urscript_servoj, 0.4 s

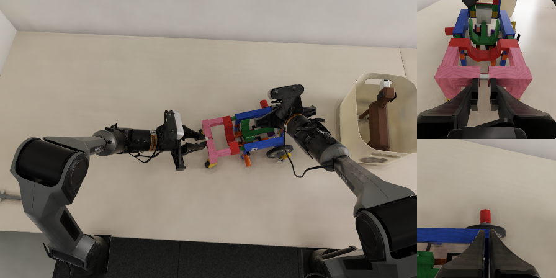R joints 18 95 -48 -30 3 31, 399 -169 126, 68 18 -72, 27 -96 1, 4. L joints -18 110 -41 78 -51 -31, 302 42 91, 23 -84 -49, -96 -26 0, 28. Camera -3 0 878, 37 2 -93, 6 -100 0
servoj([0.3182, 1.6542, -0.8447, -0.5149, 0.0578, 0.5461]) # right
rq_move(244) # right
servoj([-0.3173, 1.9143, -0.7234, 1.3599, -0.8965, -0.5350]) # left
rq_move(180) # left

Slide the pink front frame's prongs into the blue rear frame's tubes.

servoj([0.3038, 1.6649, -0.8251, -0.5065, 0.0165, 0.5400]) # right
rq_move(255) # right
servoj([-0.3279, 1.9073, -0.7205, 1.3538, -0.8713, -0.5408]) # left
rq_move(255) # left
